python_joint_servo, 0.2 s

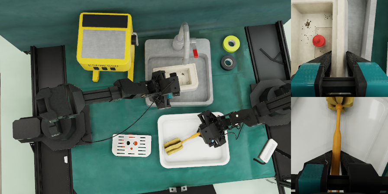R joints 16 3 51 10 4 -15, -99 -122 33, -16 52 -84, 94 34 4, 11. L joints 11 13 23 -7 15 17, 94 -19 87, 9 -62 -78, -100 -5 -8, 20. Camera -130 118 1218, 18 -2 -98, -11 -99 0
right.servo_j([0.272, 0.045, 0.893, 0.180, 0.061, -0.268])
right.gripper.move(0.011)
left.servo_j([0.196, 0.223, 0.401, -0.123, 0.263, 0.292])
left.gripper.move(0.020)

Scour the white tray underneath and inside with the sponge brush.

right.servo_j([0.304, 0.076, 0.907, 0.190, 0.031, -0.235])
right.gripper.move(0.000)
left.servo_j([0.200, 0.226, 0.387, -0.148, 0.264, 0.328])
left.gripper.move(0.000)
